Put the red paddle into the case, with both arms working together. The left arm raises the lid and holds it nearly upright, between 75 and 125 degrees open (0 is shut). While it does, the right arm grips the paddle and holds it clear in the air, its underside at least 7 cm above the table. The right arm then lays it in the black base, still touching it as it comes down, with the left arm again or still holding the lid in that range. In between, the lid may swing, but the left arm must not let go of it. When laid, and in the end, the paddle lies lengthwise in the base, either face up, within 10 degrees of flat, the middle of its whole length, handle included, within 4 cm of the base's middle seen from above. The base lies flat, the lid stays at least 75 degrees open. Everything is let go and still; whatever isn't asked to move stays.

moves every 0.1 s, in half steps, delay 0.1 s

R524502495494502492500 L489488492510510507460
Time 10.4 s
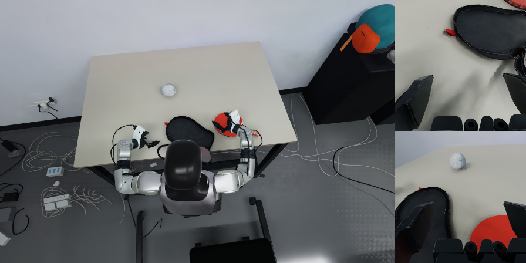C563 R525736391430523568572519567086e554729316 L441755371564554555573482434086e419728302

R549502492487504485500 L476476485519522515460
R576506487480506478500 L468462472527532523466
R587504484477508475500 L470454465533538526485
R606512482474510469500 L479444450540546530495
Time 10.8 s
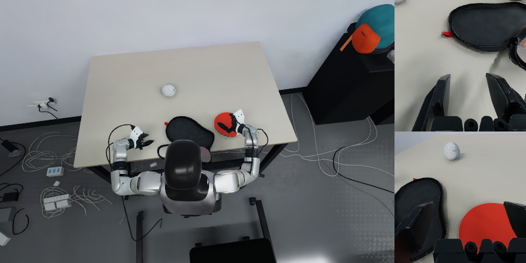C563 R536737389435537567575516564086e559724315 L436751367566555551562499421039e417725298

R616518481470512465500 L487436441546552533500
R623532479467512463500 L503432431552556538500
R623542476467514463500 L514430428555560541500
R608558479470512465500 L525438424555560541500e486462445
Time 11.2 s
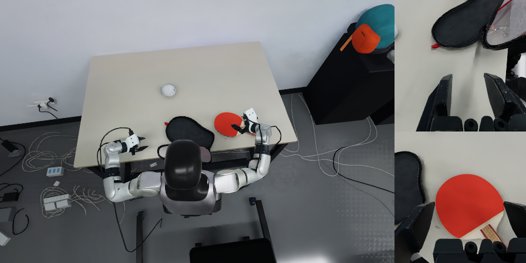C563 R556741386450561561582510557086e564716317 L436741354571556543529532410039e414720290

R593564481471510467500 L531444427553558540500e489460448
R566570486475510471500 L540456435547552532500
R548570488478510471500 L541462445544546526500
R525546494487506482500 L537480453537538525500e501482467
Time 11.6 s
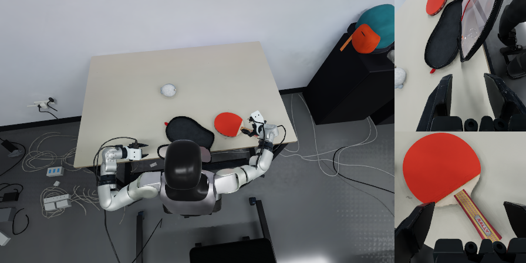C563 R568753384465577553586504551086e564712319 L442734342571560537491559420039e413716282

R514518497496502490500 L533496457530534523500e501480470
R510502498 L522500474520522514500
R506498500 L511498491510510504500
R507498501
